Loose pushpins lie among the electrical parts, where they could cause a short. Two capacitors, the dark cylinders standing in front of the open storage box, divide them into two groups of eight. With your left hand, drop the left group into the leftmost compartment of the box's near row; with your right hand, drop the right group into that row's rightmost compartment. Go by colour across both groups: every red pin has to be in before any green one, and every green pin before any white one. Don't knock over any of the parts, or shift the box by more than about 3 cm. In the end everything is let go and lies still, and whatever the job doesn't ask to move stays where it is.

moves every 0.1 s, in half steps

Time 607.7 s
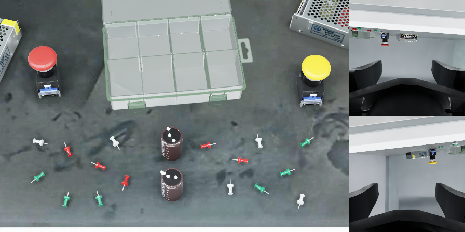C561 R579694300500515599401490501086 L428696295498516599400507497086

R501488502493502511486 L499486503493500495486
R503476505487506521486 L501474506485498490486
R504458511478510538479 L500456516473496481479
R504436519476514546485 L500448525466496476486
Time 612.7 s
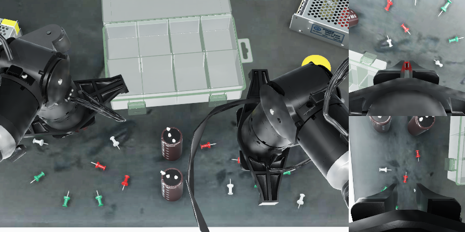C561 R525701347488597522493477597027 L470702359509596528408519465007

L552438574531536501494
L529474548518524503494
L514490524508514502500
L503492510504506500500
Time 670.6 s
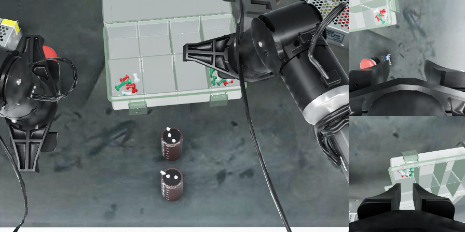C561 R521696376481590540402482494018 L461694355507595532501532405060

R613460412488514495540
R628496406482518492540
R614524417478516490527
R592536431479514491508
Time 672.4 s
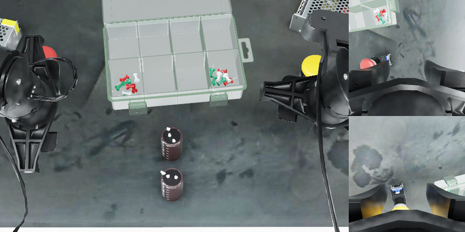C561 R544694357490595530401487508059 L461694355507594532501532405060

hold
hold
hold
hold
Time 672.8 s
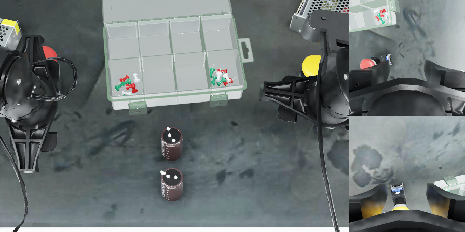C561 R544694357490595530401487507059 L461694355507594532501532405060

hold
hold
hold
hold
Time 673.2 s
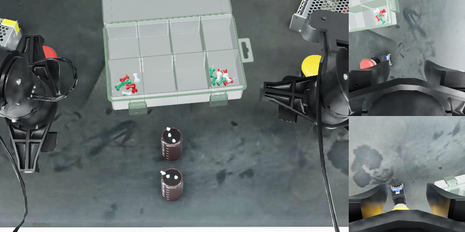C561 R544694357490595530401487507059 L461694355507594532501532405060

hold
hold
hold
hold
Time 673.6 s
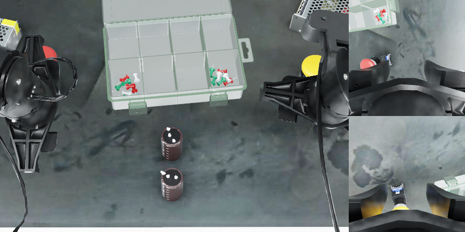C561 R544694357490595530401487507059 L461694355507594532501532405060

done
